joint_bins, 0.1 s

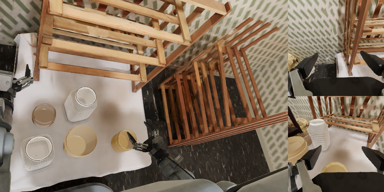R joints -117 64 42 110 22 16 -22, 300 -249 203, 87 38 -32, 40 -92 0, 100. L joints 78 -77 -30 -115 -11 22 3, 537 223 305, 95 -11 -29, -12 -99 -1, 100. Camera 138 192 1028, 30 -51 -81, -19 -86 47

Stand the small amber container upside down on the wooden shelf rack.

128 130 125 117 126 137 126 255 128 128 128 128 128 128 128 255
